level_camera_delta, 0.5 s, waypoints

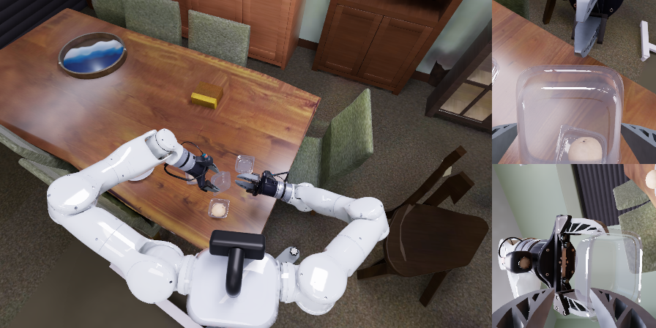R -17 981 503, -96 -22 18, -25 96 -14, 26. L -102 992 504, 64 77 -7, 8 -16 -98, 76. Camera 1208, 1 86 51, 100 -1 0

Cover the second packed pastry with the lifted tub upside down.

R540540530561488459501 L462600462517524567494
